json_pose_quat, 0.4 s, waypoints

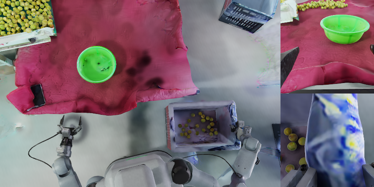R 126 -764 232, 49 -9 -86, -19 -98 0, 18. L 418 317 534, 92 -29 -27, -30 -95 -1, 101. Camera 254 -54 1843, 15 -5 -99, -23 -97 2
{"right": {"position": [0.126, -0.764, 0.232], "rotation": [0.023, 0.961, -0.090, 0.259], "gripper": 0.018}, "left": {"position": [0.418, 0.317, 0.534], "rotation": [0.089, 0.787, -0.123, 0.598], "gripper": 0.101}}

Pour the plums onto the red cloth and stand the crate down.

{"right": {"position": [0.128, -0.770, 0.232], "rotation": [0.026, 0.962, -0.089, 0.257], "gripper": 0.000}}
